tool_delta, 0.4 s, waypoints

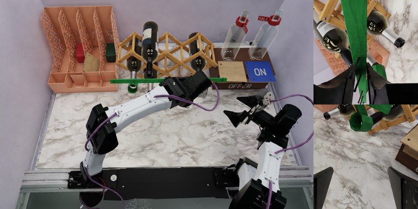R 310 750 419, -70 6 71, 72 0 70, 85. L 50 705 507, -4 59 81, 1 81 -59, 16. Camera 941, 0 87 49, 100 0 0

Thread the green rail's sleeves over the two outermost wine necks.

R501499498501501501501 L494518496522498498484
